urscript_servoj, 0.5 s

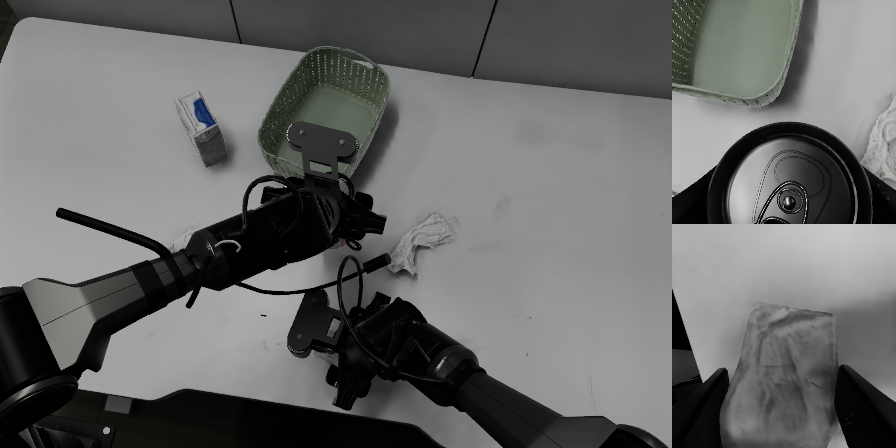R joints 50 97 -53 8 38 -33, 184 -42 74, 3 24 -97, 98 -21 -2, 53. L joints -45 108 -85 25 53 -55, 352 2 175, 49 -5 -87, -12 -99 -1, 56. Camera 35 -51 943, 35 5 -93, 15 -99 0
servoj([0.8699, 1.7015, -0.9272, 0.1364, 0.6719, -0.5702]) # right
rq_move(121) # right
servoj([-0.7784, 1.8859, -1.4870, 0.4424, 0.9251, -0.9578]) # left
rq_move(111) # left

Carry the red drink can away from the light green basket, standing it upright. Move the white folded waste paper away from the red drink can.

servoj([0.5807, 1.5958, -0.7881, 0.1837, 0.6221, -0.6349]) # right
rq_move(135) # right
servoj([-0.6143, 1.7346, -1.2579, 0.4222, 0.8040, -0.8564]) # left
rq_move(126) # left
